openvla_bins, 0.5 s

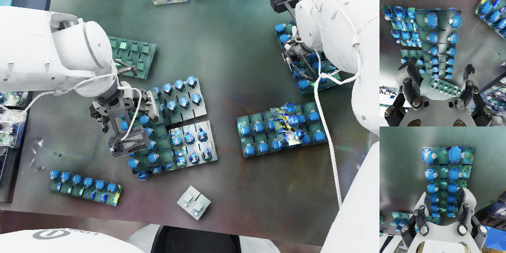R 254 -165 852, 9 4 99, 94 -33 -7, 76. L -124 -14 806, 23 42 88, -94 32 9, 100. Camera 843, -17 -26 -95

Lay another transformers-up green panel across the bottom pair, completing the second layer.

119 117 85 128 129 128 73 114 90 145 122 114 70 255
